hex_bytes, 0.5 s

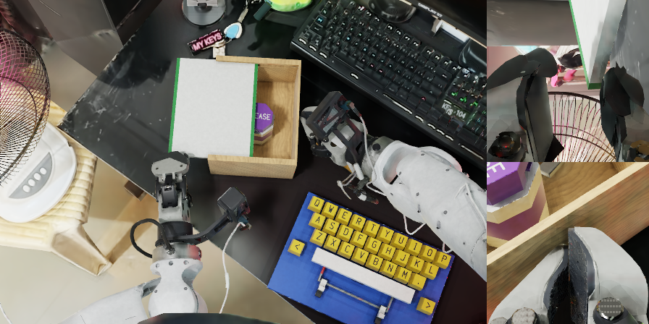R 106 1005 347, -71 41 58, 63 0 78, 0. L -117 980 263, -6 13 99, 13 98 -12, 21. Camera 1079, 0 97 26, 100 0 0

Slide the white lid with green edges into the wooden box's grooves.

800800800800800800FFF79C6CB7DA58D67E4A5C91
